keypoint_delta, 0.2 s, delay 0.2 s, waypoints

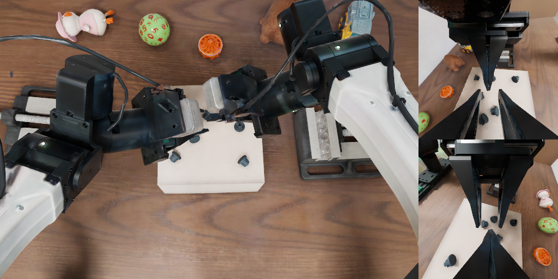R 5 537 186, -80 59 -9, -21 -13 97, 0. L -20 530 177, 84 48 26, 21 15 -97, 27. Camera 712, -1 96 27, 100 1 0

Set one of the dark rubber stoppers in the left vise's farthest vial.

R500498496503504502504505502 L498497500501502496499501505
